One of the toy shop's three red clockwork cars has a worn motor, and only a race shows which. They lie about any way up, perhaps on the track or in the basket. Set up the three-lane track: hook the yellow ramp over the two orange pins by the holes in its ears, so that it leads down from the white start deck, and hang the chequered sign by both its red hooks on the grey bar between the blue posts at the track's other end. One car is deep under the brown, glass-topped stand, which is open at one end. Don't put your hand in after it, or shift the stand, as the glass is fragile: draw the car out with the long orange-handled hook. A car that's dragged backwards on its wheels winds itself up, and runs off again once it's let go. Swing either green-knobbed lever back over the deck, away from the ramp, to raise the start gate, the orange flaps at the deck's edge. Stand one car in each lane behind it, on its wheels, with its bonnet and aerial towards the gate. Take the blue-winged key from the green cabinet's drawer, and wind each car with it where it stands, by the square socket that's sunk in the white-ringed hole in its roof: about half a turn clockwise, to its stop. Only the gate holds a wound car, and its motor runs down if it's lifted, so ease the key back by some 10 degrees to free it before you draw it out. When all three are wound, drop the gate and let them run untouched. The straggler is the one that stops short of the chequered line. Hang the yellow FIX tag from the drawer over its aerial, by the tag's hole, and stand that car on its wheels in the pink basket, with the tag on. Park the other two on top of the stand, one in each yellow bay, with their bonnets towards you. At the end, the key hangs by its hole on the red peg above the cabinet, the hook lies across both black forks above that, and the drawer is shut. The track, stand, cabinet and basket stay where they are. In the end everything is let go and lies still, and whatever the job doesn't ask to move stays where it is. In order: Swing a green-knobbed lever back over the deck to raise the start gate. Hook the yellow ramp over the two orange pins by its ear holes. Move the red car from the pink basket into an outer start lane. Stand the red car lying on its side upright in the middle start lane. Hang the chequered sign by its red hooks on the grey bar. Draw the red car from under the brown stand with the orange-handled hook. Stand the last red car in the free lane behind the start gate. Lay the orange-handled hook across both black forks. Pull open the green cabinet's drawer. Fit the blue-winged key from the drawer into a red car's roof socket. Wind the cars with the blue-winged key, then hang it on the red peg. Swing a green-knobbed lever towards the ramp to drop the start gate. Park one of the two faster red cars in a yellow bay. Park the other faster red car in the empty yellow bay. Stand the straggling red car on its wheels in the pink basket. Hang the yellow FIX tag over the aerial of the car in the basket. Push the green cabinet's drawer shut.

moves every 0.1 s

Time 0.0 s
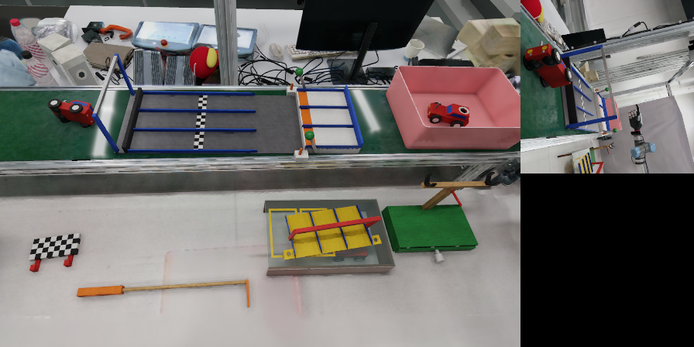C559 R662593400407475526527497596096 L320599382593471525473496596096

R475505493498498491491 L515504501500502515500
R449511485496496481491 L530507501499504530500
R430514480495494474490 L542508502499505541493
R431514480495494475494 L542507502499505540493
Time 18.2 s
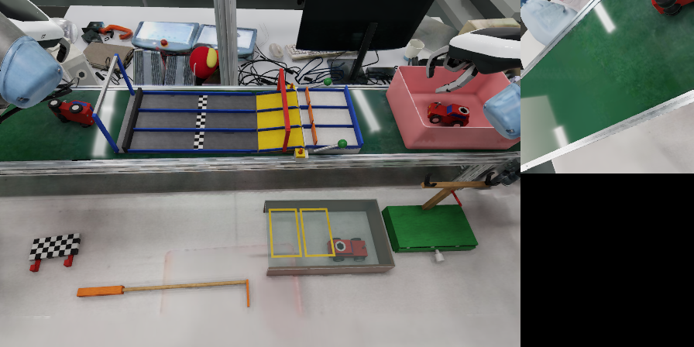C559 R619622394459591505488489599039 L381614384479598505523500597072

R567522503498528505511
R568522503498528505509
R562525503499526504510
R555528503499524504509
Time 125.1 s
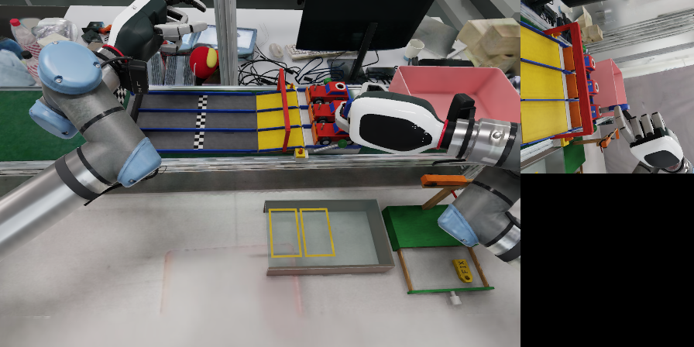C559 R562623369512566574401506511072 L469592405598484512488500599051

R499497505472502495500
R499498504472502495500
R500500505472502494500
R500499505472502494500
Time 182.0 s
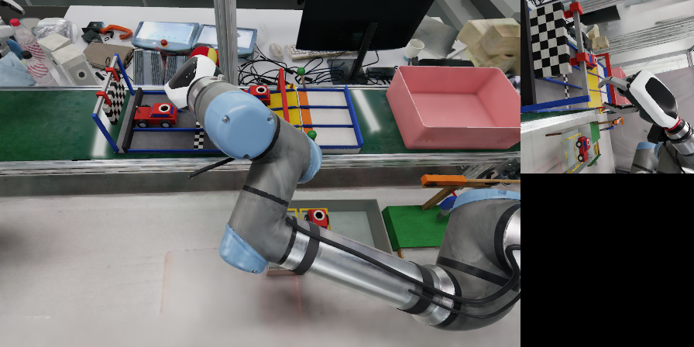C559 R469631367501600503451498587046 L377590388598484512488500599054

R454500527499519501506
R435498536499525501506
R436498535498525502506
R441503532498523501506
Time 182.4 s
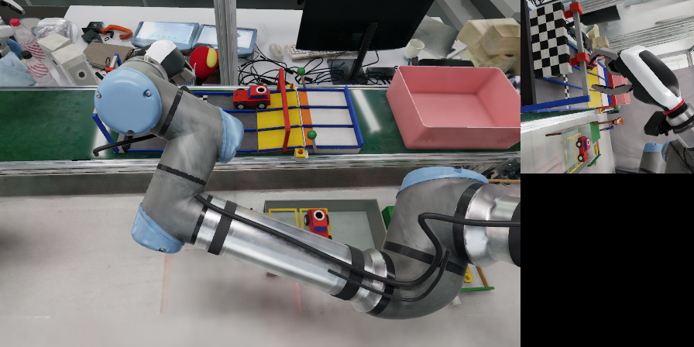C559 R448632380501600501480499598047 L377590388598484512488500599054

R447506529499521502506
R466521517500513501505
R481532508500507501505
R494534500500501500505
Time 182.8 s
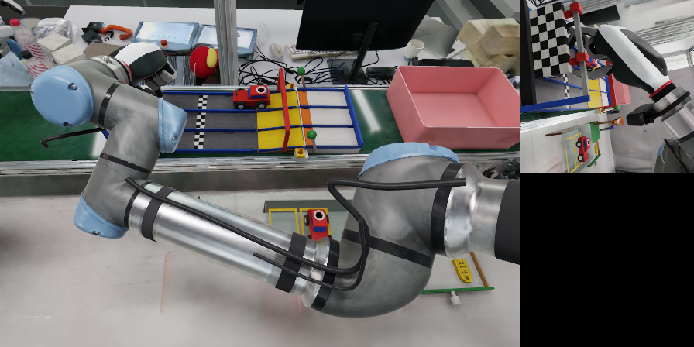C559 R437641387500600500496500600048 L377590388598484512488500599054

R496526499500501500505
R497512498500500500505
R499506499500500500505
R498499499500499500505
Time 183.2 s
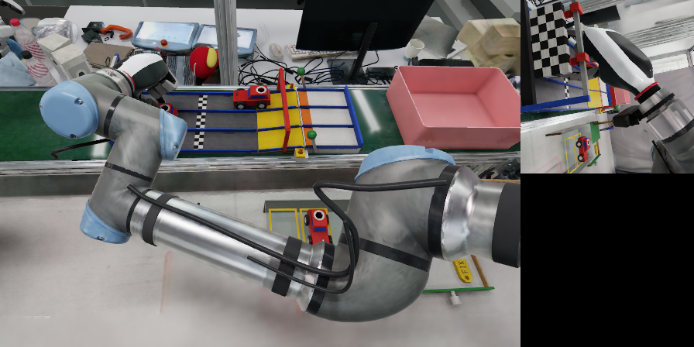C559 R436645387500600501497499600048 L377590388598484512488500599054

R498499499500500500505
R499501499500500500505
R499501499500500500505
R499500499500500500505
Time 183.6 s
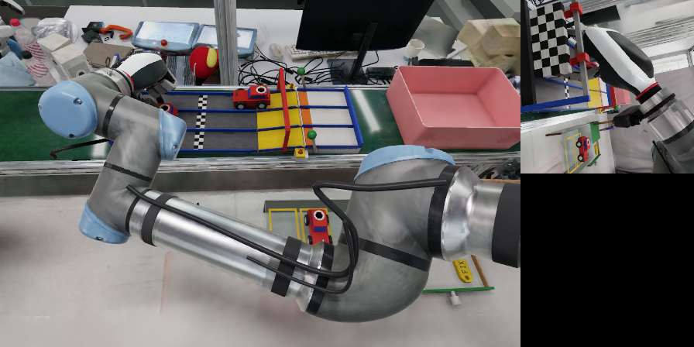C559 R436645386500600501497499600048 L377590388598484512488500599054

R500500499500500500505
R500501499500500500505
R500500499500500500505
R500501500500500500505
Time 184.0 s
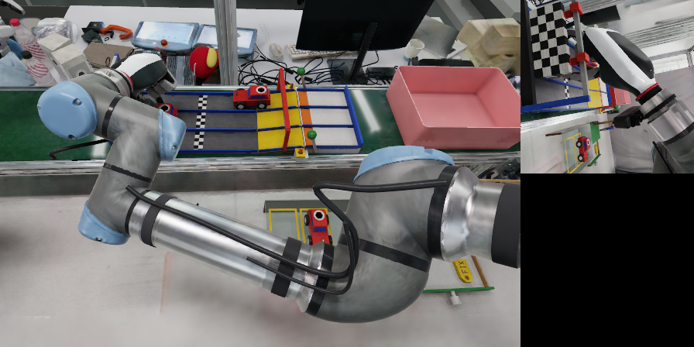C559 R436645386500600501496499600048 L377590388598484512488500599054

R501501500500500500505
R501500500500500500505
R500500500500500500505
R500500500500500500505
R500500500500500500505
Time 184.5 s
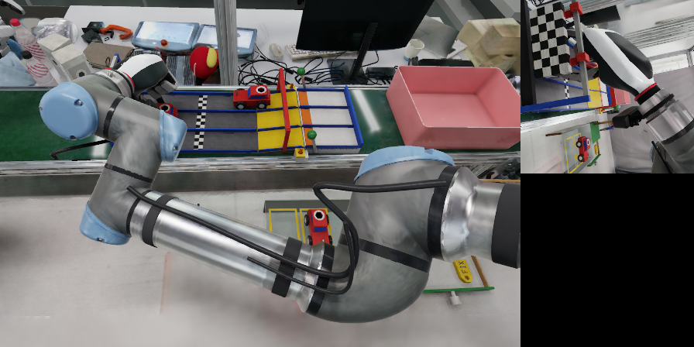C559 R436646386500600501497499600048 L377590388598484512488500599054

R499498500500500501505
R499499500500500500505
R500500500500500500505
R501501501500500500505
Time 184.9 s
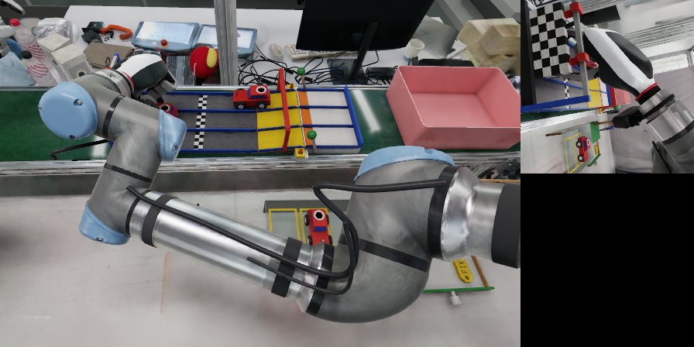C559 R436645386500600501497499600048 L377590388598484512488500599054

R500499500500500500505
R500500501500500500505
R501500500500500500505
R500499500500500500505
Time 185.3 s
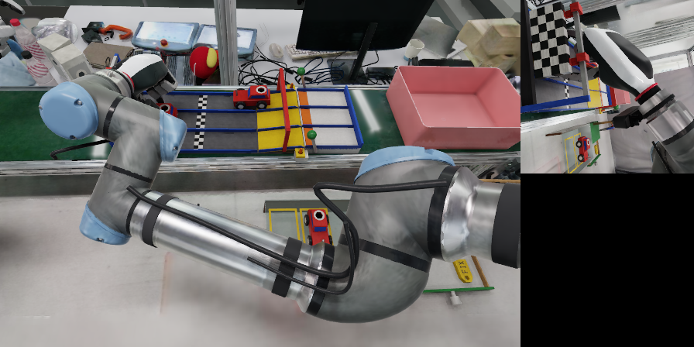C559 R436645386500600501496499600048 L377590388598484512488500599054

R500499500500500500505
R501501501499500500505
R500499500500500500505
R499499501500500500505
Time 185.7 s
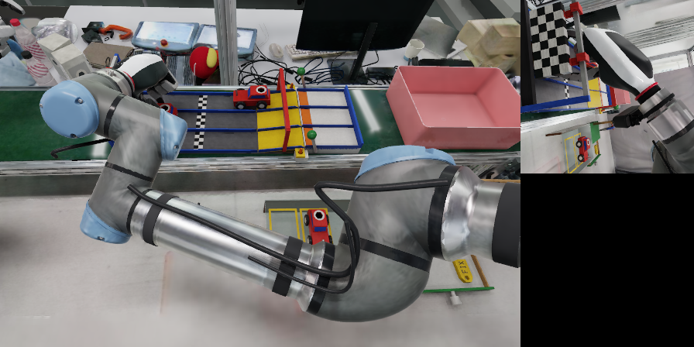C559 R436645386500600500497500600048 L377590388598484512488500599054

R499499500500500500505
R498501499500500500505
R500500499500500500505
R501500500500500500505
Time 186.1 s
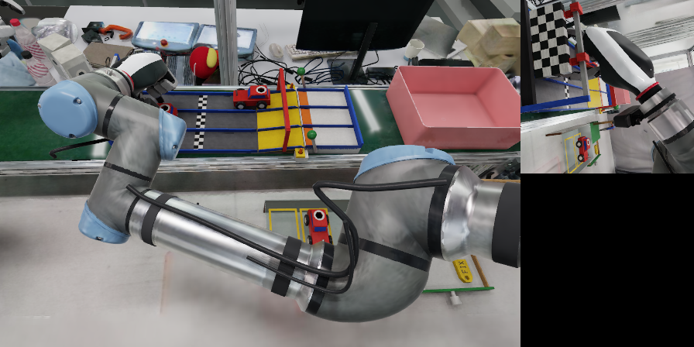C559 R436645386500600501497499600048 L377590388598484512488500599054

R500501499499500500505
R501502500500500500505
R501501501500500500505
R500499501501500500460
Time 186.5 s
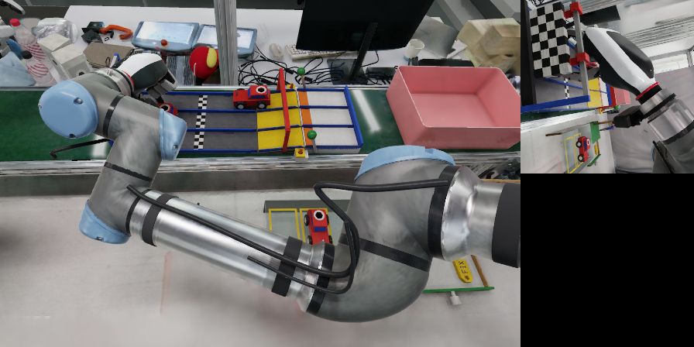C559 R436645386500600500496500600043 L377590388598484512488500599054

R500500500500500500460
R500500500500500500470
R499500499500500500470
R500500500500500500470
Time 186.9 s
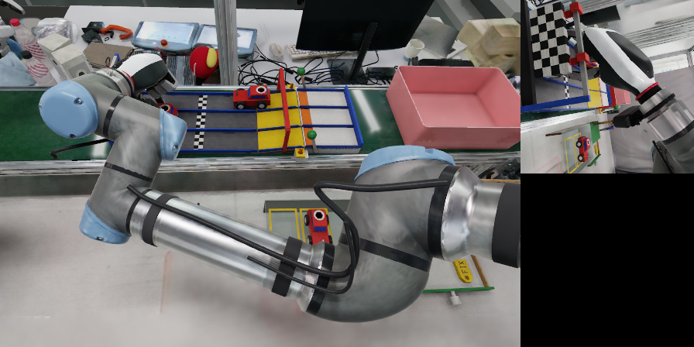C559 R436645386500600500497500600038 L377590388598484512488500599054

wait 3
R503484500
R506469500
R513459498500497500490
R519462496500495500490
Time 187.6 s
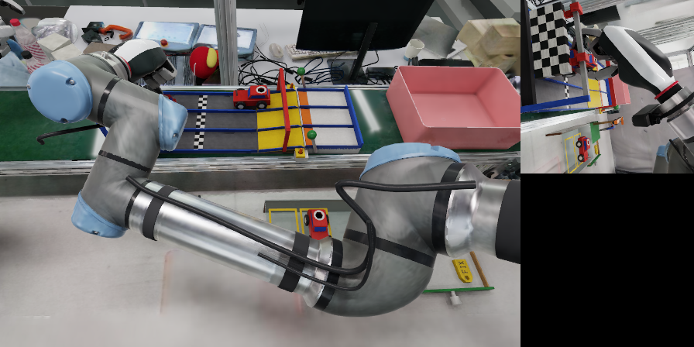C559 R438635385500600500494500600038 L377590388598484512488500599054

R534471482500486500490
R545477471500480500490
R557484461501473499490
R558485459501471499490
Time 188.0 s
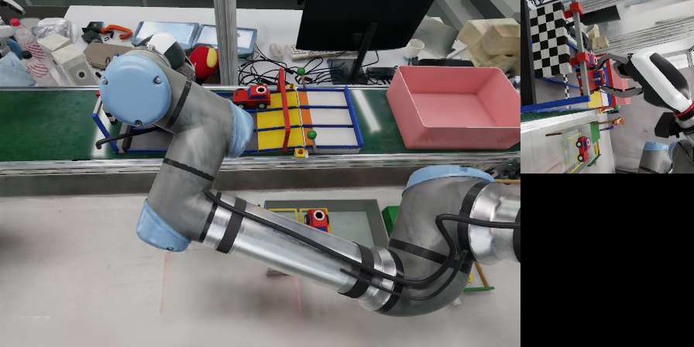C559 R454626373500600500468500595038 L377590388598484512488500599054

R560487458501470499490
R559489458500470500490
R557497459500471500490
R556504460501471500490
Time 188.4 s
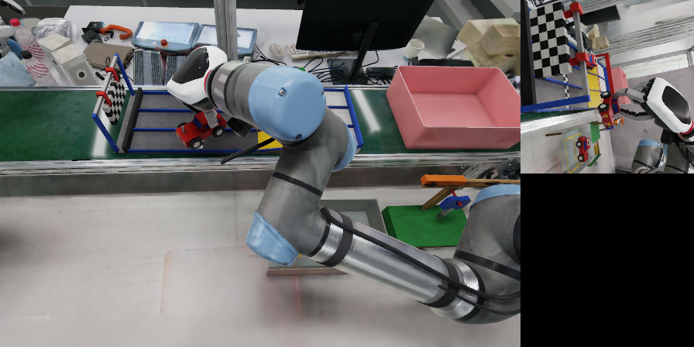C559 R475623357500600500434500575038 L377590388598484512488500599054

R554516462501473500490
R552522463501474500490
R550533464500475500490
R548539465500475500490
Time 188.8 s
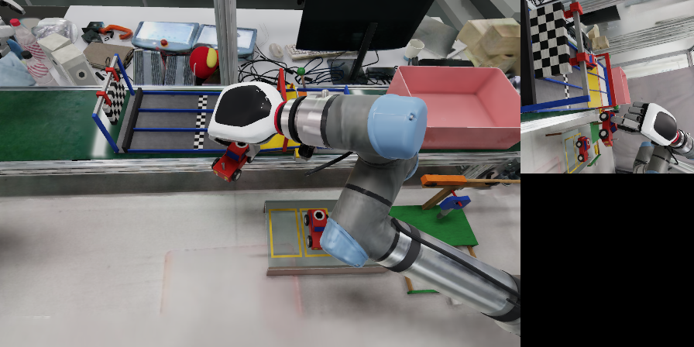C559 R493633343499600500413499549038 L377590388598484512488500599054

R548545466500476500490
R547547467501476499490
R548548467501476499490
R547547467501476500490
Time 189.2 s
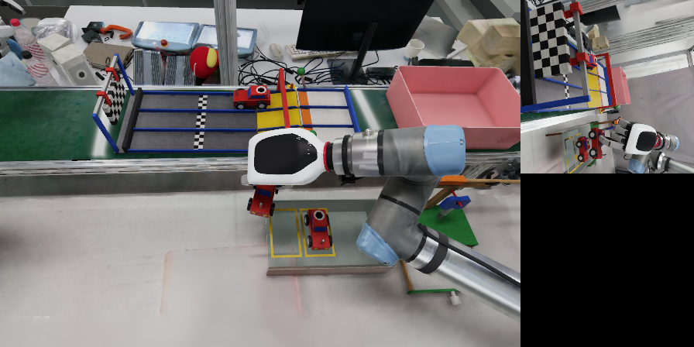C559 R510650330500600501402500519038 L377590388598484512488500599054

R544548469500478500490
R539549472500480500490
R525550484500488500490
R513551493500494500490
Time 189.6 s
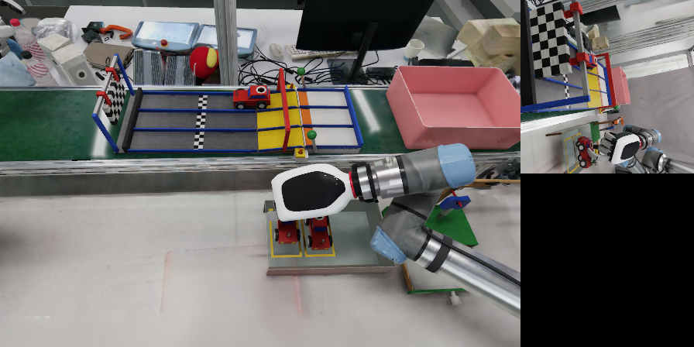C559 R523668321499600500400499498038 L377590388598484512488500599054

R503533499
R501514499
hold
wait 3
R500502500500500501490
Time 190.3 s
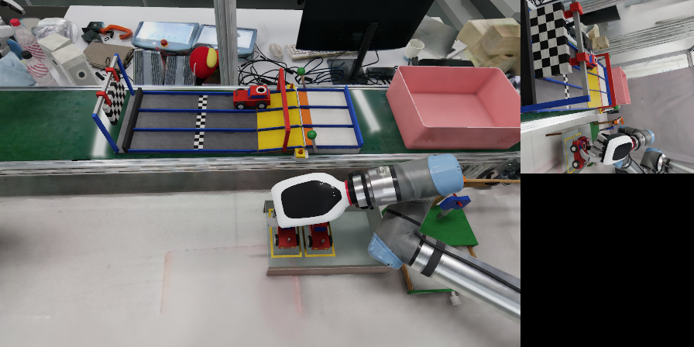C559 R523674321499600500400500497038 L377590388598484512488500599054

R500504500499499502490
R501508500
R501510500
R501507501
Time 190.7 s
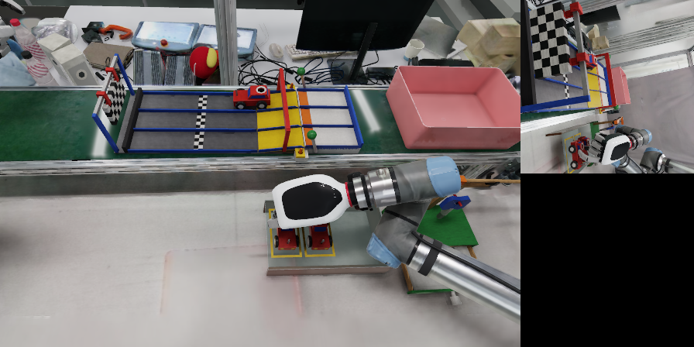C559 R523676320498600499400498496038 L377590388598484512488500599055

R500504500
hold
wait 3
R500500500500500500525
R500500500500500500525
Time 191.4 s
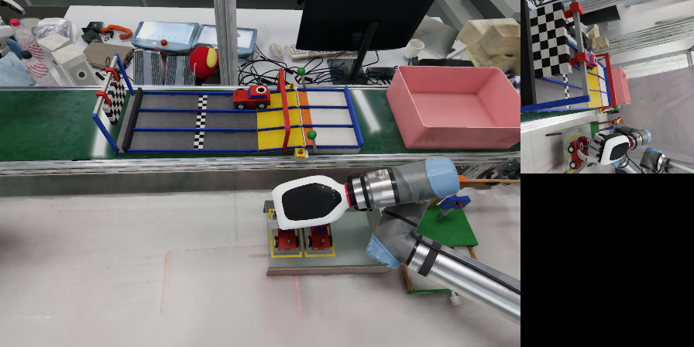C559 R523677320498600499400498496040 L377590388598484512488500599055

R500500500500500500521
R500500500500500500507
R500500500500500500505
R500500500500500500505
R500500500500500500505
R500500500500500500505
R500500500500500500505
R500500500500500500505
R500500500500500500505
R500487500500500500505
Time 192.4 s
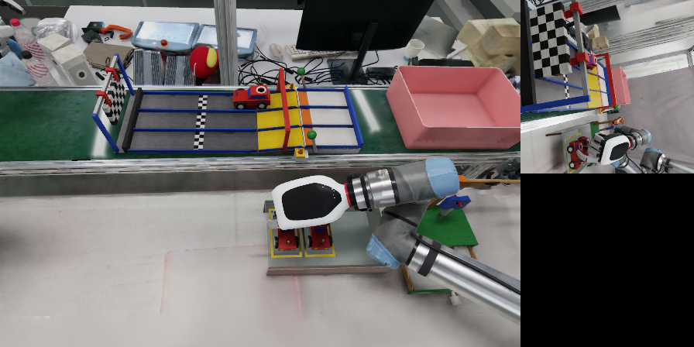C559 R523677320498600499400498496044 L377590388598484512488500599055

R500474500500500500505
R497456506499503499505
R495449513498507498505
R485446529495518496505
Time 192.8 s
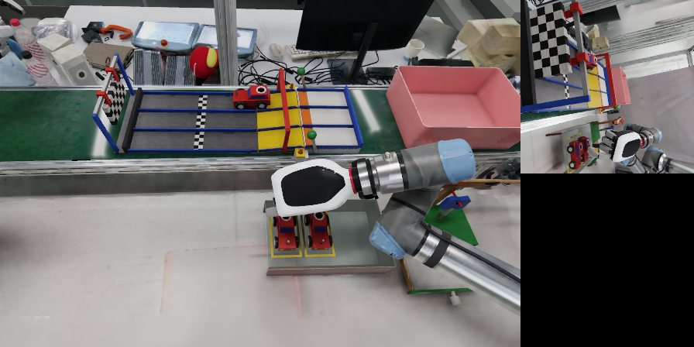C559 R522664322499600498400499499044 L377590388598484512488500599055

R477450541492526494505
R471452551491531494505
R472453552492531494505
R475457555494531495505
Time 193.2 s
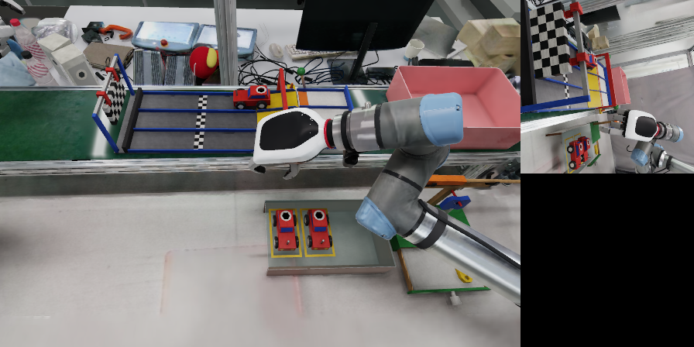C559 R511645341504599486408509538044 L377590388598484512488500599055

R477461557496532495505
R483471563500533496505
R487480567504534496505
R491488571507534497506
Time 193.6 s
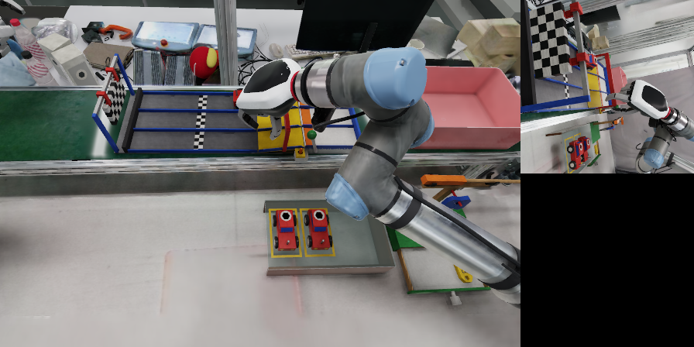C559 R506635362503599484429513569044 L377590388598484512488500599055

R491492572508534497506
R493493573509535497507
R493493573509535496506
R493497568508533497507
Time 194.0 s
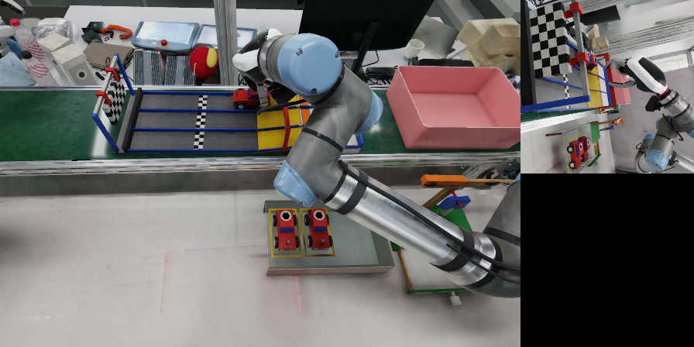C559 R503632392503600495472505596046 L377590388598484512488500599055

R493501564508530497507
R495502537505518499506
R497500515502507499505
R500500499499500500505
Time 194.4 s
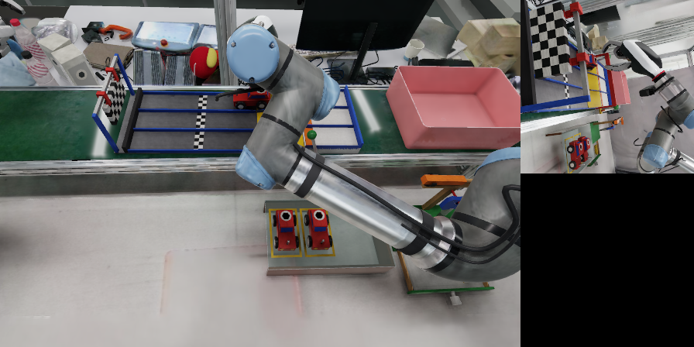C559 R501633405505600500493500600048 L377590388598484512488500599055

R501501499499500500505
R501500500500500500505
R501499501500500500505
R501499501500500500505
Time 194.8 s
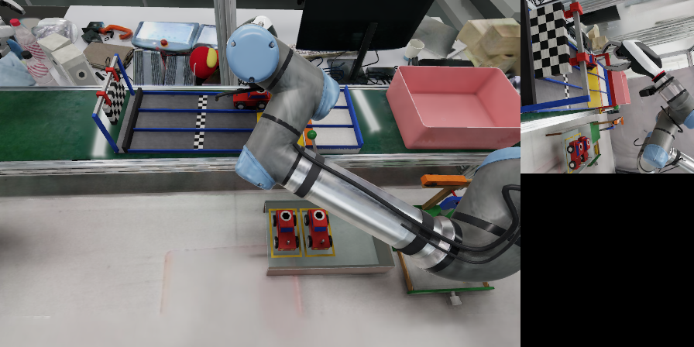C559 R501633405505600500492501600048 L377590388598484512488500599055

R501500500500500500505
R501500500500500500505
R501500500500500500505
R500500500500500500505
R500500500500500500505
R500500500500500500505
R500516503501502500505
R499532507501503500505
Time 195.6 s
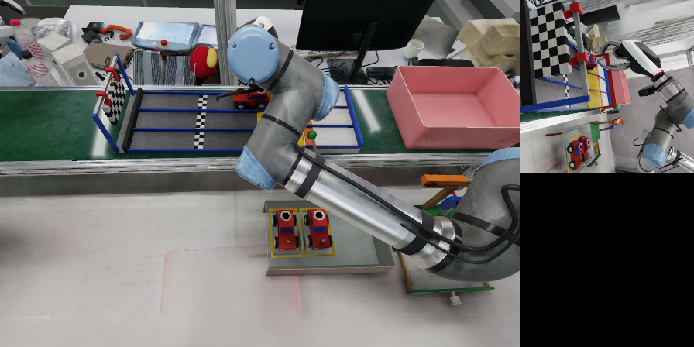C559 R502635406505600500494500600048 L377590388598484512488500599055

R499536505501503500505
R498529501500501500505
R498515499500500500505
R499508499500500500505
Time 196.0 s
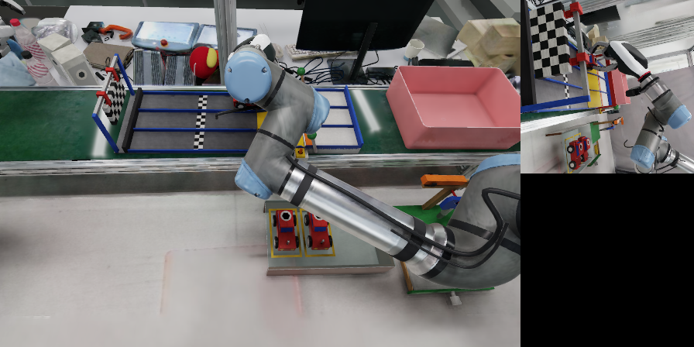C559 R501644407505600501496499600048 L377590388598484512488500599055

R499502499500500500505
R499502499500500500505
R498502499499500500505
R498502499499500500505
R498501498500500500505
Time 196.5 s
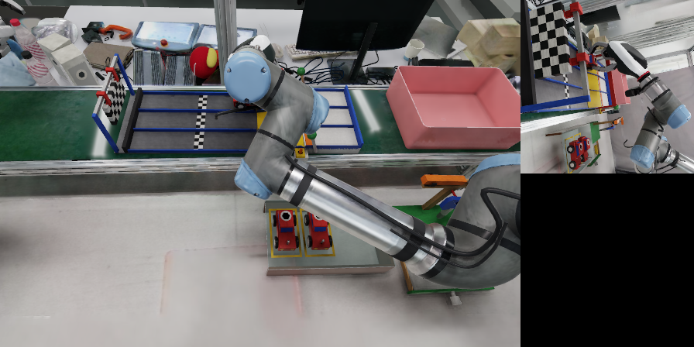C559 R501645406505600500496500600048 L377590388598484512488500599055

R499499500500500500505
R500500500500500500505
R500501500500500500505
R501499501500500500505
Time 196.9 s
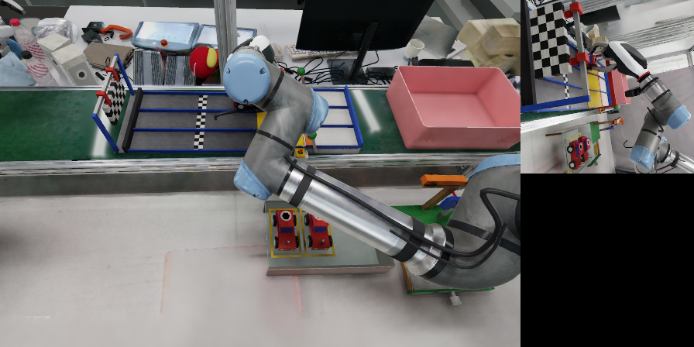C559 R501645406505600500496500600048 L377590388598484512488500599055

R501499501500500500505
R500500500500500500505
R501499501501500500505
R500499500500500500505
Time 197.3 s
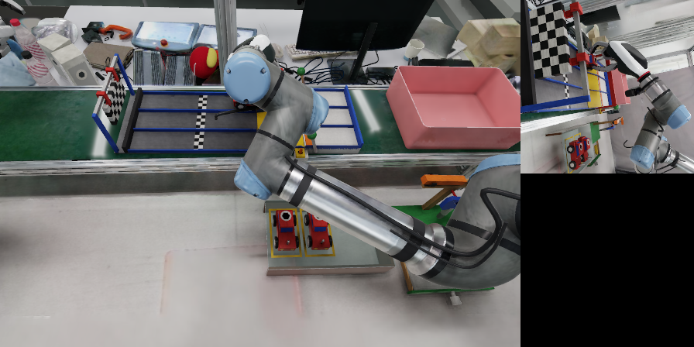C559 R501644407505600501496499600048 L377590388598484512488500599055

R499501499500500500505
R499501499500500500505
R500499500500500500505
R499501499500500500505
